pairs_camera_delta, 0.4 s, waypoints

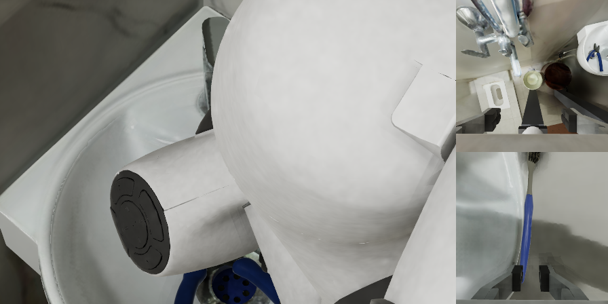R 136 -12 896, 68 -20 70, 27 -82 -50, 20. L -221 265 370, -2 55 83, 79 -51 35, 78. Camera 771, 1 -53 -85

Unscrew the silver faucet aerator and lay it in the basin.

R: position x=-31 y=-2 z=-54 rotation rx=-3.8 ry=+3.5 rz=-12.3 grip=+23
